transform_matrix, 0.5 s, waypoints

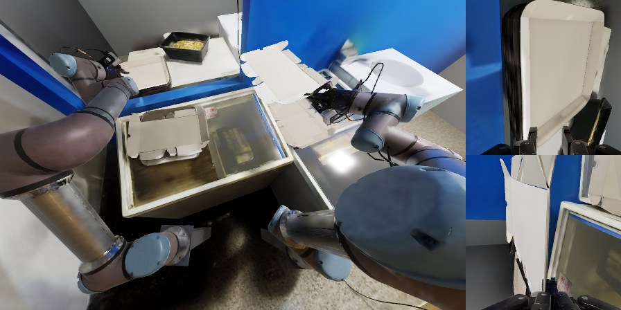R 612 -305 345, 67 64 -38, -30 -23 -93, 2. L 857 654 286, 79 -6 -61, 61 27 75, 30. Camera 99 15 749, 46 2 -89, 2 -100 -1
right matrix: 0.678 -0.301 0.671 0.612 -0.734 -0.230 0.639 -0.305 -0.038 -0.925 -0.377 0.345; gripper: 0.002
left matrix: -0.117 0.607 0.786 0.857 0.961 0.268 -0.064 0.654 -0.250 0.748 -0.615 0.286; gripper: 0.030

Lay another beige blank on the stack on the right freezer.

right matrix: 0.677 -0.318 0.664 0.644 -0.735 -0.254 0.628 -0.462 -0.031 -0.913 -0.406 0.191; gripper: 0.000
